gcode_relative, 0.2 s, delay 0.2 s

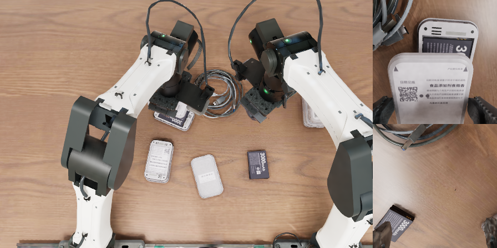R 339 -135 109, -2 0 -100, 65 -76 -1, 79. L 372 90 62, -1 1 -100, -93 37 2, 60. Camera 26 38 890, 33 2 -95, 0 -100 -2

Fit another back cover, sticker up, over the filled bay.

T1 G91 G1 X0.0 Y0.0 Z0.0 A0.0 B0.0 C0.0 S78.3
T2 G91 G1 X-0.8 Y-0.5 Z-0.5 A0.1 B0.1 C0.0 S53.5
